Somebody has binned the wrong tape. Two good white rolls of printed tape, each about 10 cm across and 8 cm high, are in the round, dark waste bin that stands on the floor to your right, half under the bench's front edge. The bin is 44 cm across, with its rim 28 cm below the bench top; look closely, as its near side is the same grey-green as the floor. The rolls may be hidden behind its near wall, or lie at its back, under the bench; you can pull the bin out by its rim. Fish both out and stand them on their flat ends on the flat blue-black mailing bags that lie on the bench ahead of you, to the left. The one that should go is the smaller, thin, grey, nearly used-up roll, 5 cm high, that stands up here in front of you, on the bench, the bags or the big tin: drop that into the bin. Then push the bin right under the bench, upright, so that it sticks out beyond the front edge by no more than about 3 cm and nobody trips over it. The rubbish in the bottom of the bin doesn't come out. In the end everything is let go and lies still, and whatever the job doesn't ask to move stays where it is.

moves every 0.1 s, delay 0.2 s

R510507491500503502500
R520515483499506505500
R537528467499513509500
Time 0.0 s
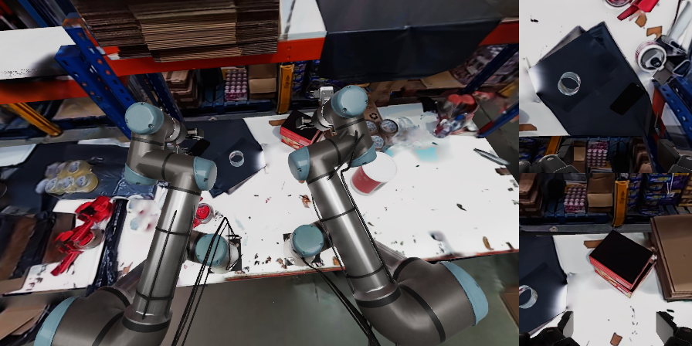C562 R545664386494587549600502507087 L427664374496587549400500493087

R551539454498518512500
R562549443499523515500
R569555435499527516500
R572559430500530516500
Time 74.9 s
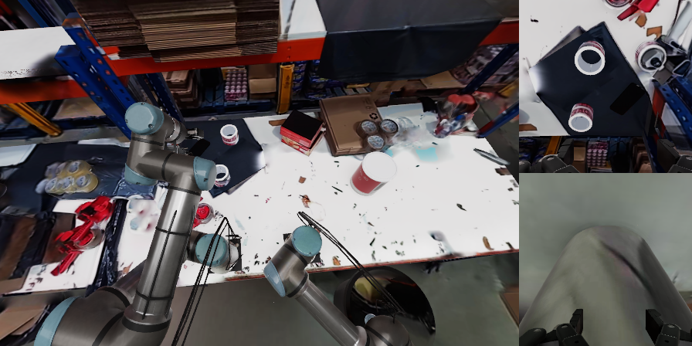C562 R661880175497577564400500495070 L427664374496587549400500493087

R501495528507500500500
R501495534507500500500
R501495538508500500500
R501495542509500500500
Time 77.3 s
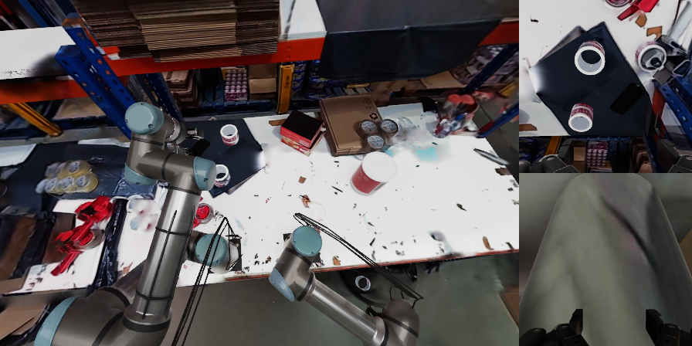C562 R659877237496542590400500496070 L427664374496587549400500493087

R500497548507500500500
R500497549507500500500
R500497549507500500500
R500497549507499500500
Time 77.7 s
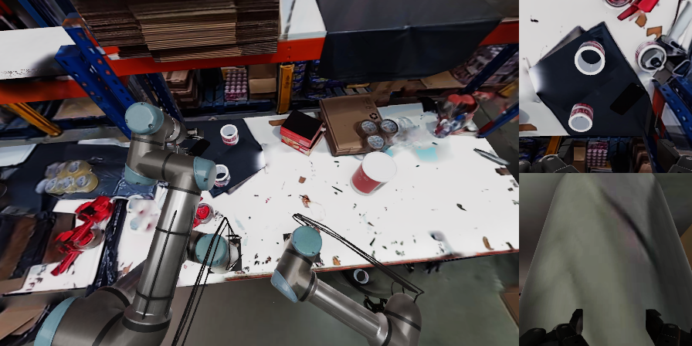C562 R659877247496537593400500496070 L427664374496587549400500493087

R500498549506500500500
R499498549506500500500
R498499549506500500500
R498499548505500501500
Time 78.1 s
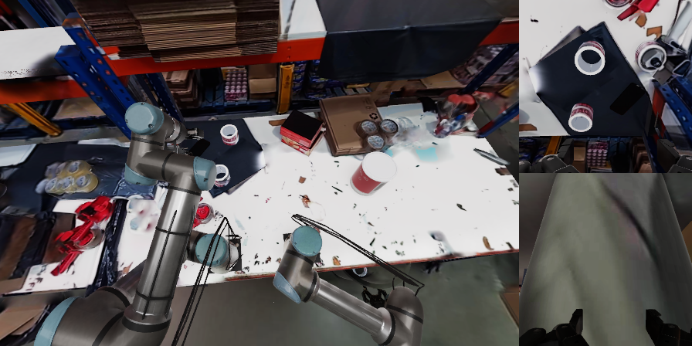C562 R659876259496532595400500496070 L427664374496587549400500493087

R498499548505500501500
R498500545504500501500
R498500542504500500500
R498500538503500500500
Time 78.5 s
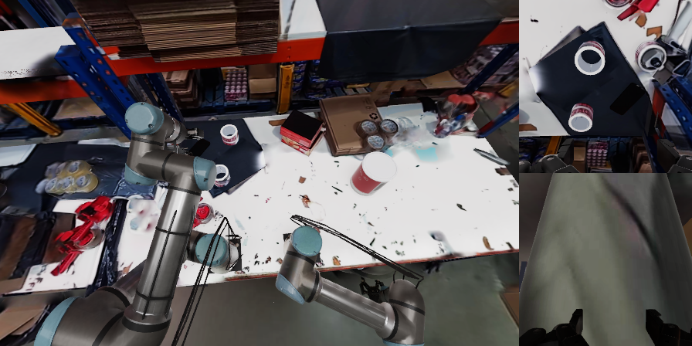C562 R658875270496528596400500496070 L427664374496587549400500493087

R498500534
R498500529
R498500525502500500500
R498500517
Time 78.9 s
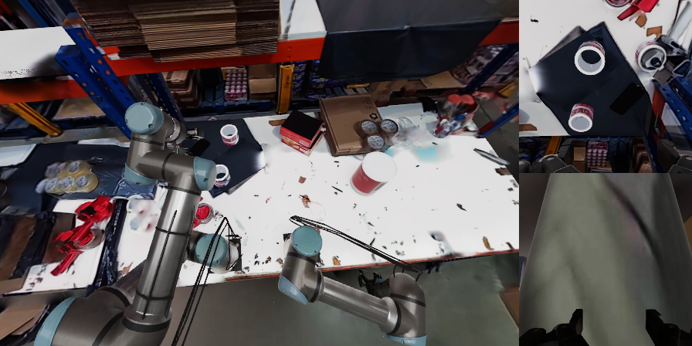C562 R658875280496525597400501496070 L427664374496587549400500493087

R499500511
R499500507
R499500504
R499500503
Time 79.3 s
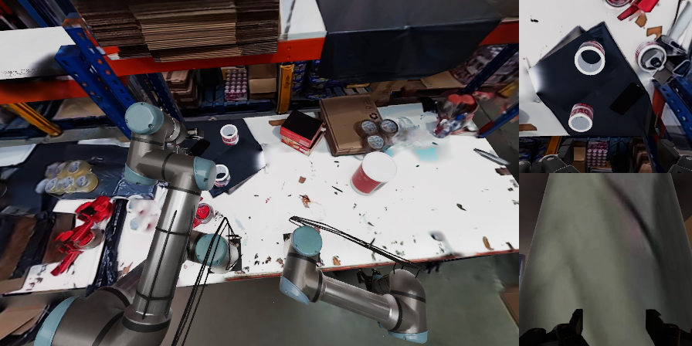C562 R657875284496524597400501496070 L427664374496587549400500493087

R499500502
hold
hold
R499493489500499501517
R499487478500499501517
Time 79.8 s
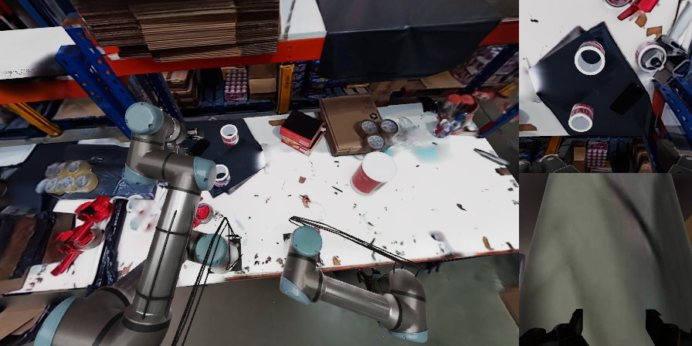C562 R657875284496524597400501496070 L427664374496587549400500493087

R500476459500499501517
R503465444499500500518
R503462438
R502461437
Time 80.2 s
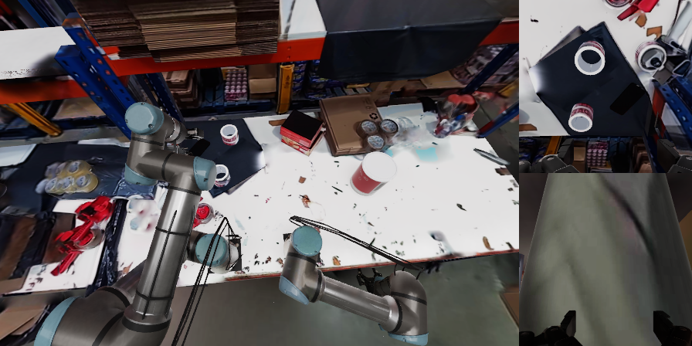C562 R657873280495524597400499495085 L427664374496587549400500493087

R502466446
R502471455
R502480470
R501487481
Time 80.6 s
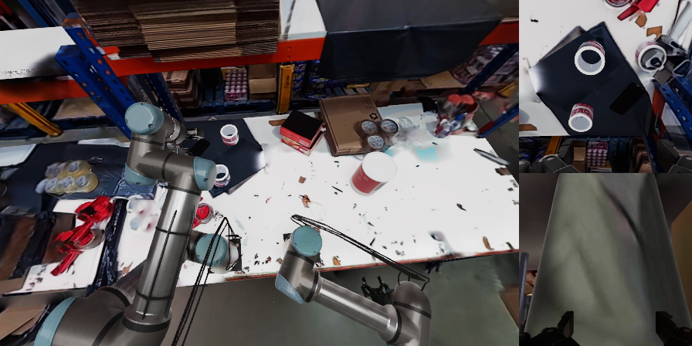C562 R658865266496524597400499496087 L427664374496587549400500493087

R501492489
R501495494
R501497496
R502497498
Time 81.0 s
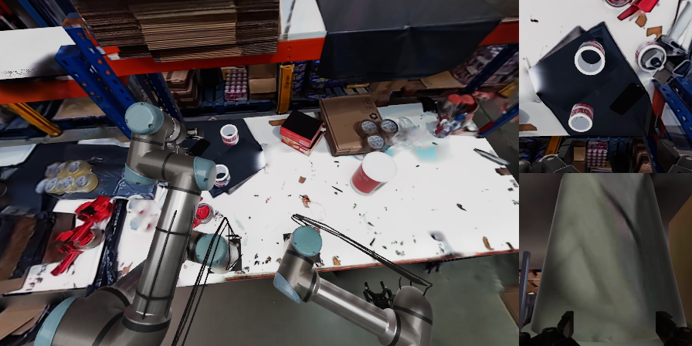C562 R658861261496524597400499496087 L427664374496587549400500493087

R502498498
R501499499
hold
hold
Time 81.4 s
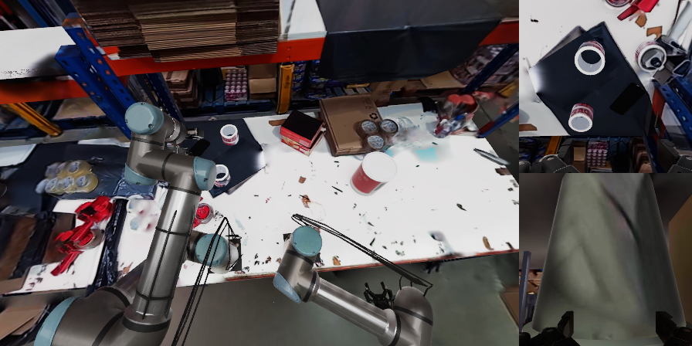C562 R658861260496524597400500496087 L427664374496587549400500493087

hold
hold
hold
hold
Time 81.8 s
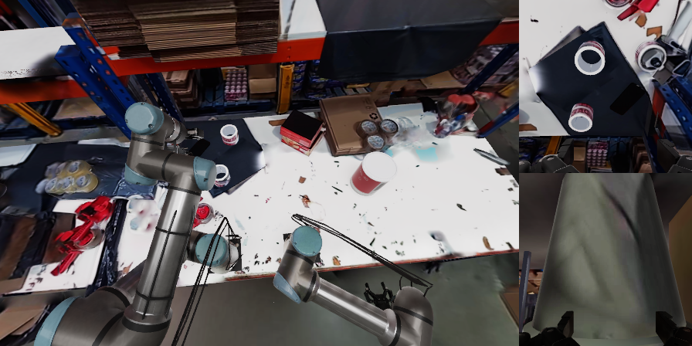C562 R658860260496525597400500496087 L427664374496587549400500493087

hold
hold
hold
hold
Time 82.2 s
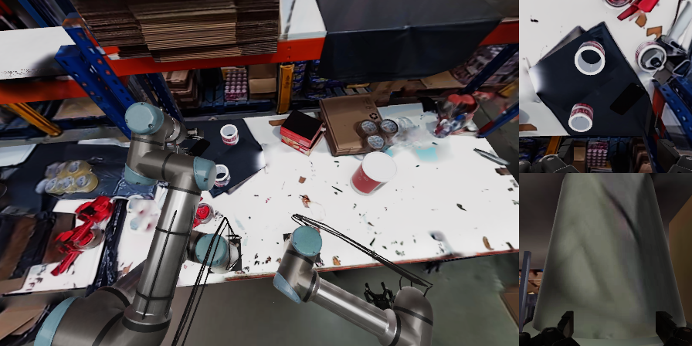C562 R658860260496525597400500496087 L427664374496587549400500493087

hold
hold
hold
hold
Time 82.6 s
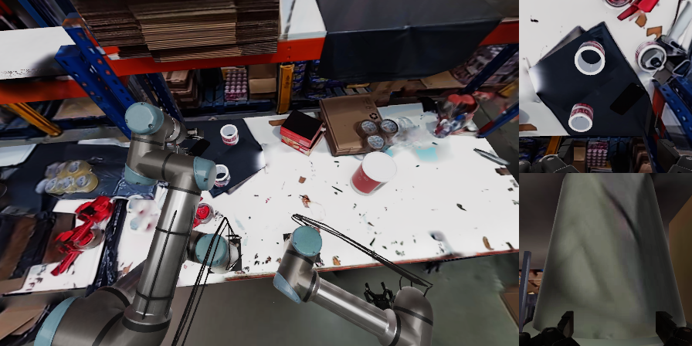C562 R658860260496525597400500496087 L427664374496587549400500493087

done
